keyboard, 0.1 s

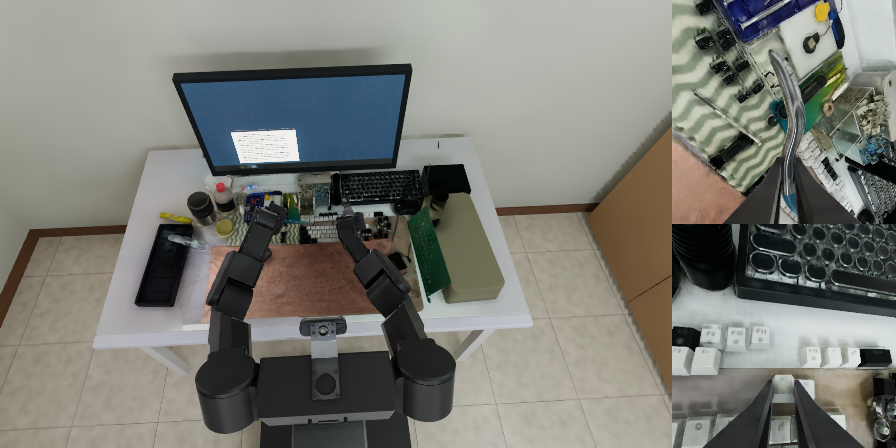R 54 1276 857, 16 73 66, 97 -26 5, 16. L -225 1200 812, 11 83 54, 42 -53 73, 10. Camera 1294, -1 84 55, 100 1 0

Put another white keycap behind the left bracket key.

R> x5 L> x10
